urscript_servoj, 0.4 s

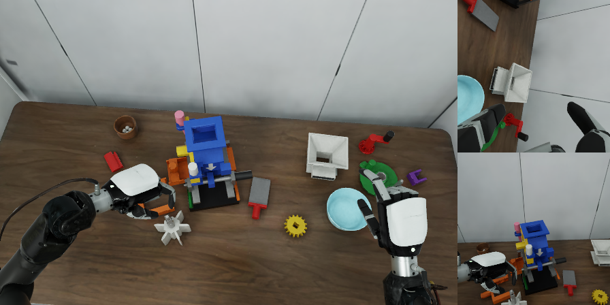R joints 4 -63 12 -28 -23 13 -31, 404 -315 250, 74 38 -55, 54 15 83, 70, tips -13 111 183, -9 201 178, -16 123 108, -30 128 112, -51 130 118. L joints -27 42 -16 -30 18 14 -55, 356 125 140, -35 -36 -87, 61 -79 9, 29, tips 46 138 168, 44 184 164, 39 129 100, 54 131 101, 76 130 103. Camera 102 -56 1005, 44 4 -90, 8 -100 0
servoj([0.0703, -1.0966, 0.2161, -0.4853, -0.3972, 0.2349, -0.5341]) # right
rq_move(72) # right
set_thumb([-0.013, 0.111, 0.183]) # right
set_index([-0.009, 0.201, 0.178]) # right
set_middle([-0.016, 0.123, 0.108]) # right
set_ring([-0.030, 0.128, 0.112]) # right
set_little([-0.051, 0.130, 0.118]) # right
servoj([-0.4796, 0.7371, -0.2856, -0.5272, 0.3115, 0.2524, -0.9617]) # left
rq_move(179) # left
set_thumb([0.046, 0.138, 0.168]) # left
set_index([0.044, 0.184, 0.164]) # left
set_middle([0.039, 0.129, 0.100]) # left
set_ring([0.054, 0.131, 0.101]) # left
set_little([0.076, 0.130, 0.103]) # left

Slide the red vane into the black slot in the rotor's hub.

rq_move(56) # right
set_thumb([-0.013, 0.112, 0.183]) # right
set_index([-0.009, 0.200, 0.178]) # right
servoj([-0.4922, 0.7385, -0.2823, -0.5248, 0.3084, 0.2720, -0.9717]) # left
rq_move(151) # left
